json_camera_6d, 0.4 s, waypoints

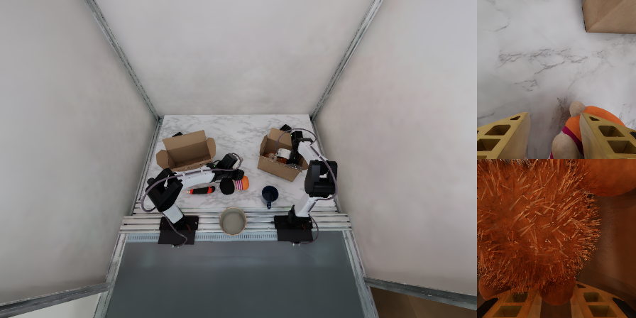R 320 22 1048, 7 39 92, 36 -87 34, 21. L -1 81 1005, 49 10 87, 82 29 -50, 40. Camera 984, 1 -49 -87
{"right": {"position": [0.320, 0.022, 1.048], "rotation": [-0.931, -0.304, 0.204, 0.359, -0.869, 0.341], "gripper": 0.021}, "left": {"position": [-0.001, 0.081, 1.005], "rotation": [0.300, -0.952, -0.056, 0.819, 0.287, -0.497], "gripper": 0.040}}

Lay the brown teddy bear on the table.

{"right": {"position": [0.320, 0.007, 0.995], "rotation": [-0.926, -0.308, 0.218, 0.369, -0.861, 0.350], "gripper": 0.000}, "left": {"position": [0.005, 0.079, 0.996], "rotation": [0.293, -0.954, -0.054, 0.800, 0.276, -0.533], "gripper": 0.040}}
